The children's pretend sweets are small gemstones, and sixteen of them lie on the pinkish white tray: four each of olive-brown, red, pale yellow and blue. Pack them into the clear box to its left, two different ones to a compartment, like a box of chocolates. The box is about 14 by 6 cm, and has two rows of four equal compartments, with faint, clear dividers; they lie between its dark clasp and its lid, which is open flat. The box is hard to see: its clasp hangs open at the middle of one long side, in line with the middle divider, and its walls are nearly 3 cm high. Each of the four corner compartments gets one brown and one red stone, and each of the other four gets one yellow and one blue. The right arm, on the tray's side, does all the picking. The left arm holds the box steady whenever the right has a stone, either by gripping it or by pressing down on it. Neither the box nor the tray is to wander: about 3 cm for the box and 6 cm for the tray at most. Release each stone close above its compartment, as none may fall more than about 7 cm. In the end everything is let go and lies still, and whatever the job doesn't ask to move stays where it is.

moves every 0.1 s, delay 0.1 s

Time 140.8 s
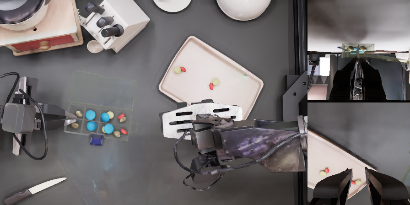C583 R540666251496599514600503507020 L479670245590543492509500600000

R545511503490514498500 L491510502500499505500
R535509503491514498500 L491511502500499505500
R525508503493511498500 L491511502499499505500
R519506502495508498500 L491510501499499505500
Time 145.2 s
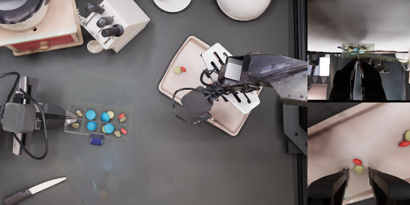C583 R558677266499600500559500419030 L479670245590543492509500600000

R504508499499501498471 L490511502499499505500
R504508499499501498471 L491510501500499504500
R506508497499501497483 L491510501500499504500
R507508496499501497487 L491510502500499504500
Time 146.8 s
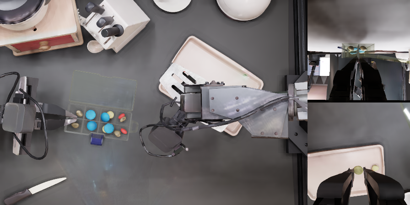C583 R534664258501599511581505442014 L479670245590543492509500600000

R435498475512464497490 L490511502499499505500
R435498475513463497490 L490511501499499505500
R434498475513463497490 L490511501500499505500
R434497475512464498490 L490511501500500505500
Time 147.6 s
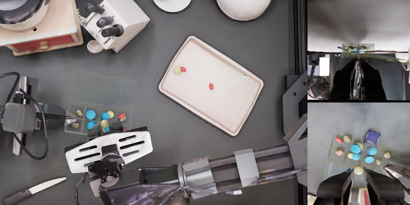C583 R492666242488593535596501529014 L479670245590543492509500600000

R482506493505485501490 L490511502500499505500
R486503496503494501490 L490511501500500505500
R492500497 L490511501499499505500
R496498499 L490511501499500505500
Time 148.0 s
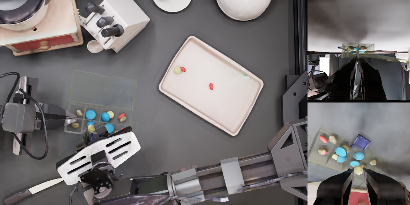C583 R486669240483591538589498545014 L479670245590543492509500600000

R498496499 L490511501499499505500
R498495498 L490511501500499505500
R499497498 L491510501500499504500
R499497498 L491510502499499504500
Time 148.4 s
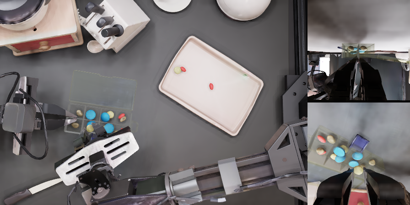C583 R486669240483591538589498545014 L479670245590543492509500600000

R499497499 L490510502499499505500
R499497500 L490510501500500505500
R499496499 L491510501500500505500
R498496499 L490511501499499505500
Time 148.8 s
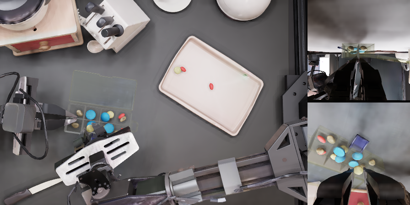C583 R486669240483591538589498545014 L479670245590543492509500600000

R499497498 L491510501499499504500
R499496499 L491510502499499504500
R499496499 L491510502499499504500
R498496500 L491510501500500504500
R499498500 L491509501500500504500
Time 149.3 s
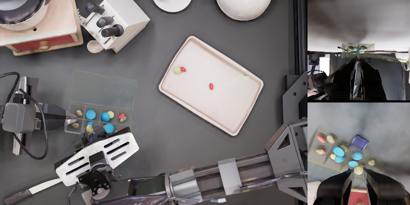C583 R486669240483591538589498545014 L479670245590543492509500600000

R499498500 L490510501499499505500
R499497499 L490511501500499505500
R499496499 L490511501499499505500
R499497500 L490511502499499505500
R499497499 L490511502500499505500
R499497500 L490511501500500505500
R500498499 L490510501500499505500
L490510501499499505500
R499498499 L491510501499499505500
R499497500 L490511502500499505500
R499498499 L490511502500499505500
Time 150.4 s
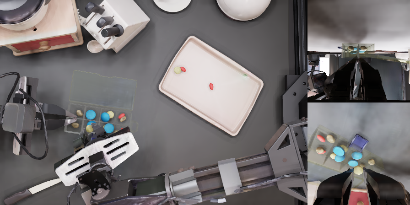C583 R486669240483591538589498545014 L479670245590543492509500600000

R500498499500499501514 L490510502499499504500
R500499499500499501510 L491510502499499504500
R500498500499499501508 L491510502499499504500
R501498500 L490510501500500505500
R502498500 L490510501500499505500
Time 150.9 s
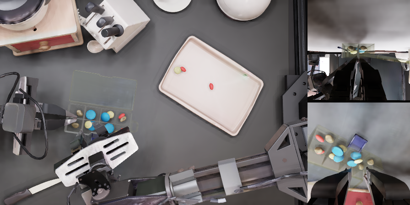C583 R485669240482591538589499546023 L479670245590543492509500600000

R501497501 L490510501500499505500
R512493503 L490511501499499505500
R523491505499501500500 L491511502499500505500
R539486508496502499500 L490511502499499505500
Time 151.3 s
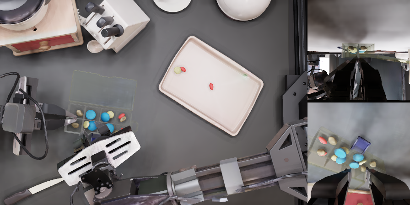C583 R488670240483591538589498546023 L479670245590543492509500600000

R551484509493503499500 L490511501500499505500
R562488513491504498500 L491510502500499504500
R569494515490505497500 L490511502499499505500
R574499519489506496500 L491510501500499504500
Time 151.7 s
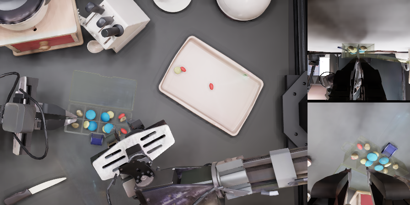C583 R505666242486594531589499545023 L479670245590543492509500600000

R575502520489506496500 L490511501500500505500
R576505518488506495500 L490510502500499505500
R576507518488506495500 L491509502500499504500
R569510516488507495500 L490511501499499505500
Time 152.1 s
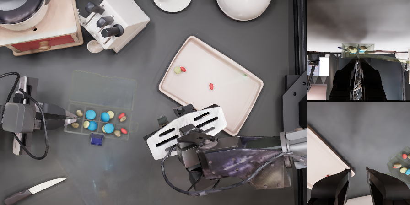C583 R531666248491598519591500541023 L479670245590543492509500600000

R562513514489507495500 L491510501499500504500
R549514510490506494500 L490510501500500504500
R537512508490506495500 L491510501500499504500
R527510506492505495500 L490510501500499505500
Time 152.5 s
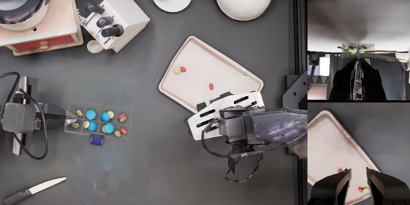C583 R549668251497600507593501536023 L479670245590543492509500600000

R522509505494505496500 L490510502499499505500
R515508502496503497500 L491511501499499505500
R509506501498503498500 L490511501500499505500
R507505501499502498500 L490511502500499505500
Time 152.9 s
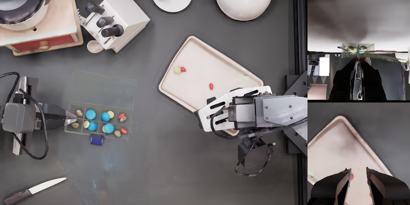C583 R554669253499600501594501533023 L479670245590543492509500600000

R506505501 L490511502499500505500
R506505501499502498500 L490511501500500505500
R506505502499502498500 L491510501500500504500
R506505502 L490511502500499505500
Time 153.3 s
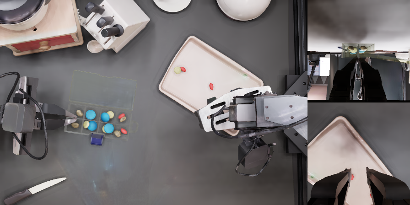C583 R555669252499600501594501533023 L479670245590543492509500600000

R506505501 L491510502499499504500
R506505501 L490511501499499505500
R506505501 L491510501499499505500
R506505502 L491510502500499505500
R506505502499502498500 L490511502500499505500
R505504501 L490511502499499505500
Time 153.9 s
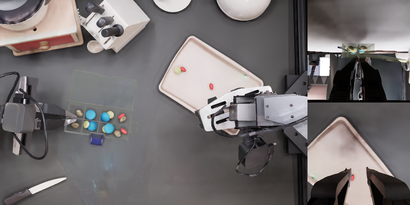C583 R555670252499600500595501532023 L479670245590543492509500600000

R504504501 L490511501499499505500
R504503501 L491510502500499504500
R503503501 L490511501500499505500
R504504501 L491510502499499504500
R503503501 L491510501499499504500
R504504501 L490510501499499505500
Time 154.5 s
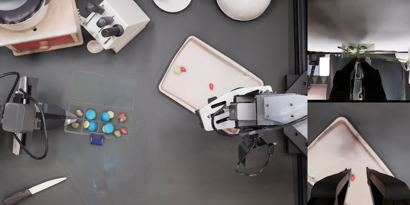C583 R555670252499600500595501532023 L479670245590543492509500600000

R504503501 L491509501500500504500
R503504501 L490511502500499505500
R504504501 L490511501499499505500
R504504501 L490510501499499505500
R504503501 L490511502499499505500
R504503501 L490511501500499505500
R503505507500503498500 L490511502500499505500
R503507513500505498500 L490511502499499505500
R503509523500506497500 L491510501499500504500
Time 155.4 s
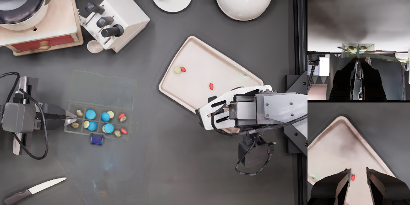C583 R555670253499600500595501531023 L479670245590543492509500600000

R502510528500507498500 L490511501499499505500
R501516525500508498500 L491510501500499504500
R500521519500507498500 L490511501500499505500
R501521510500505498500 L491510502500499504500
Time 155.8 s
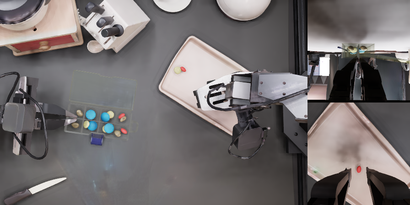C583 R555673261501600500597499524023 L479670245590543492509500600000

R502519505500503498500 L490510501500500505500
R503515502 L491509502500499504500
R505513501 L490511501499500505500
R506510501 L490511501499499505500
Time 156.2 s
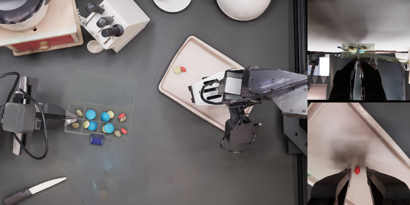C583 R554677263500600500598499522023 L479670245590543492509500600000

R505509501 L490511501499499505500
R505509501 L491510501500499505500
R505509501 L490511501500499505500
R505509501 L491510502500499505500
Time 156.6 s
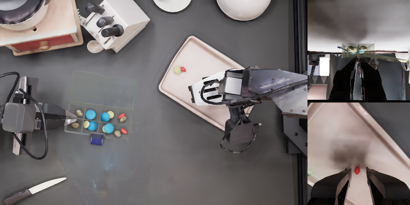C583 R554677263500600500598500522023 L479670245590543492509500600000

R506509501 L491510501499500504500
R505509501 L490511502499499505500
R505509501 L491510501500500504500
R505509501 L491510501500499504500
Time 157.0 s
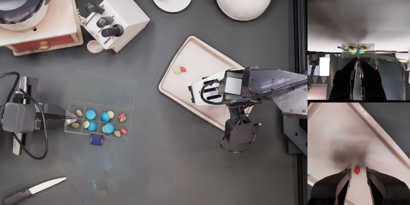C583 R554677263500600500598500522023 L479670245590543492509500600000

R504509501 L490510501499499505500
R505509501 L491509501499499504500
R505509501 L490511501499499505500
R505509501 L490511501500500505500
R505509501 L490511501500499505500
R505509501499501498477 L491510502500499505500
R505509501499501498477 L491510501499500505500
R508509501500501497489 L490511501499500505500
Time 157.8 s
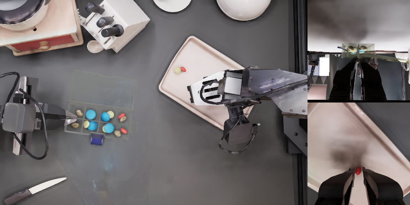C583 R553677263498600500598502521009 L479670245590543492509500600000

R509509502500501496495 L491511501500500504500
R510509501500501496495 L491510501500499504500
R510509501500501496495 L491510501499499504500
R510500501500501496495 L490510502499499505500
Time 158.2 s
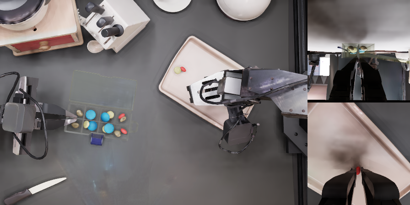C583 R553677263498600500598502521006 L479670245590543492509500600000

R510491501500501496495 L491509502500499504500
R501479498499501496495 L490511501500499505500
R489468496 L491510501499499505500
R466466490502500501495 L491511501500499505500
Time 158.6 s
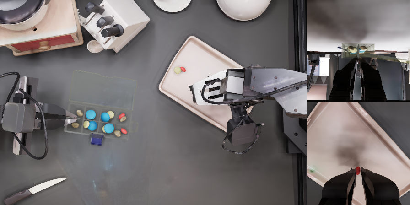C583 R554673263502600500598498521006 L479670245590543492509500600000

R449470483505498502495 L490511502500499505500
R437482477508494502495 L490510502499499505500
R433492476509493502495 L490511502499499505500
R431498477510493503495 L490511501500500505500
